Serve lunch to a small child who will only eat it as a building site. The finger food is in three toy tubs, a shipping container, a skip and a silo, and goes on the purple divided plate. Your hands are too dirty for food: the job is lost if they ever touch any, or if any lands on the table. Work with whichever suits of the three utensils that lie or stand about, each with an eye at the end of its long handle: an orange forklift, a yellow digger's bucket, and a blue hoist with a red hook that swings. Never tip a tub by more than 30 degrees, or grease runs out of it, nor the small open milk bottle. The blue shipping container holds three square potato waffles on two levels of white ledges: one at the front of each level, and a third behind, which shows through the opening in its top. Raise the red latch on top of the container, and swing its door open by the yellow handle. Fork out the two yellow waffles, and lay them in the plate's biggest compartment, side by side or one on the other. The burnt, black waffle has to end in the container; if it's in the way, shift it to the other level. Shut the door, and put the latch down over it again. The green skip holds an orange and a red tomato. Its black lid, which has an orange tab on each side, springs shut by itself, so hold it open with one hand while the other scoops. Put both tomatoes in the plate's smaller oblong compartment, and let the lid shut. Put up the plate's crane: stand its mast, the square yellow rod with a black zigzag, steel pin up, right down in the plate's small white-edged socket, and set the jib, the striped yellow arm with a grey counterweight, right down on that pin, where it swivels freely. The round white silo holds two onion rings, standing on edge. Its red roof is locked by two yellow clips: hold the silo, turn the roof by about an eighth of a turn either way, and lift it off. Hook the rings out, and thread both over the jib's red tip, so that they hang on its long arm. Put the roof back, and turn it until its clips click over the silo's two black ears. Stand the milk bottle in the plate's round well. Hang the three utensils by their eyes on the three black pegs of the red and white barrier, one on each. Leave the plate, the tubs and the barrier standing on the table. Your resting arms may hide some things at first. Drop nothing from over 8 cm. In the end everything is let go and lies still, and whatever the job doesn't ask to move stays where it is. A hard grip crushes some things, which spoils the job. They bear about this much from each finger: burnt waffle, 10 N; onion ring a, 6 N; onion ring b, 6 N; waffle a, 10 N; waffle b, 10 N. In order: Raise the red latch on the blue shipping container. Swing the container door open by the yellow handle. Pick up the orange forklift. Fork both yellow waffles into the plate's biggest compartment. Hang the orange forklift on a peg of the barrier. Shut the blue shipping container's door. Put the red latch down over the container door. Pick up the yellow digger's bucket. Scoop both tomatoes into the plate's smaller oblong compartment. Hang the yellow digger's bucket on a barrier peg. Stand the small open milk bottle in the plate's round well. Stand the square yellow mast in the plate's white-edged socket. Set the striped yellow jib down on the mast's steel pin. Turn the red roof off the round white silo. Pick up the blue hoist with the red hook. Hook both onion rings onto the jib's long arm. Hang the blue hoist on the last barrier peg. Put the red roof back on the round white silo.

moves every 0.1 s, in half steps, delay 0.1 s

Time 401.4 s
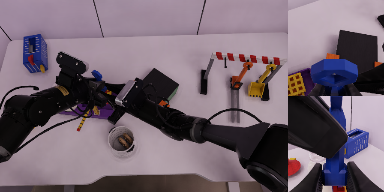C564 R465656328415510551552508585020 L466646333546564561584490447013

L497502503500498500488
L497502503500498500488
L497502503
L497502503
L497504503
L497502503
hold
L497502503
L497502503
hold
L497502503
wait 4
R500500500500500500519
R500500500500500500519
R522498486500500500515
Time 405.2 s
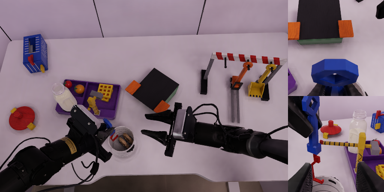C564 R496663304404516524525504597037 L472662306555563555571498430013

R514506488 L507498483
R509502492 L505496488
R506502498 L505494493
R504502499 L503492495
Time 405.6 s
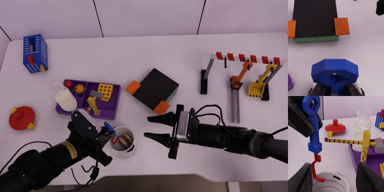C564 R497663302404516522523505597037 L472662304556563555571499429013

R504502499 L503490495
R504502499 L503492495
R504502499 L503492495
R504502499 L503492495
R503502497 L503492495
R504502499 L503492495
L503492495
L503494497
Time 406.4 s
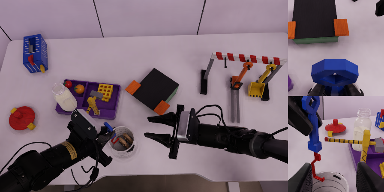C564 R497663302404516522523505597037 L472662304556562555570499429013

L503496497
L502498499
hold
hold
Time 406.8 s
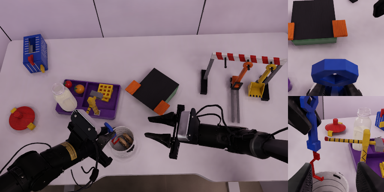C564 R498663302404516522523505597037 L473661304557561555570499429013

hold
L500518497501500502490
L499540496500502503490
L500564497
L500576500500500503490
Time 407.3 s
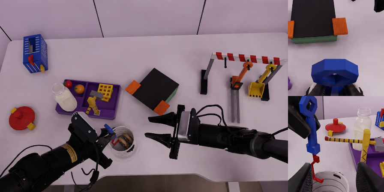C564 R498663302404516522523505597037 L472665303557561555569500428013

L500582503
L501580504
L501552504
L500524506
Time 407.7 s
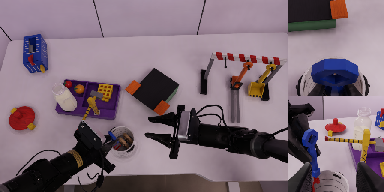C564 R498663302404516522523505597037 L473679303556563554569500428013

L504508510
L509506513
L512506516
L516500521
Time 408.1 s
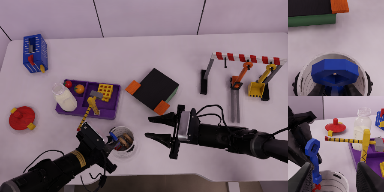C564 R498663302404516522523505597037 L473680303556563554569500428013

L517496522
L518496524
L513498518
L508498512
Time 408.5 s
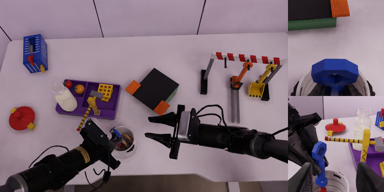C564 R498663302404516522523505597037 L476680306556563554569500428013

L504480507
L504462507
L502450506
L501448502
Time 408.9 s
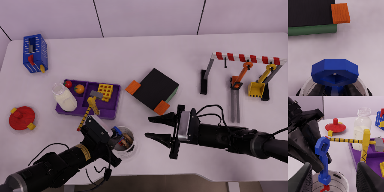C564 R498663302404516522523505597037 L476674307557562555569500428013

L499442498
L496434498
L496426498500500500490
L496422498
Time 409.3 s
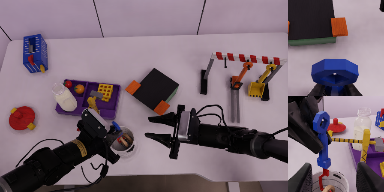C564 R498663302404516522523505597037 L476665307557562555569500428013

L497422497
L499422496
L500448497
L500476497
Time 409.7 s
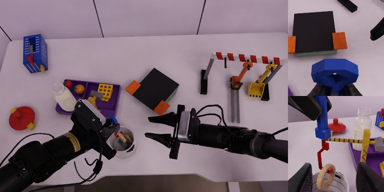C564 R498663302404516522523505597037 L476652307557561555569500428013

L499494498
hold
L500496500
L500494500
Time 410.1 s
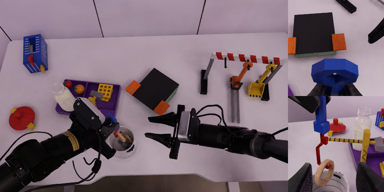C564 R498663302404516522523505597037 L476652307557562554569500428013

L500494500
L500496500
L501496502
L501496502
L501496502
L501496502
L501496502
L501496502
L500496500
hold
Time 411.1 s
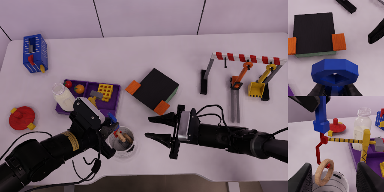C564 R498663302404516522523505597037 L476652307557562554569500428013

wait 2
L476478497498492501490
L454456493498484501490
L433450490498476501490
L421456489498472501490
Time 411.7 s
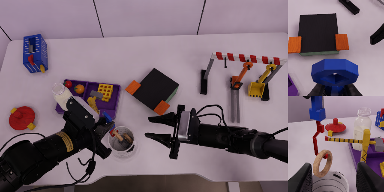C564 R498663302404516522523505597037 L471646305554562558573500432013

L431472491498474501490
L427488492498472501490
L418498492498470501490
L427504492498472501490
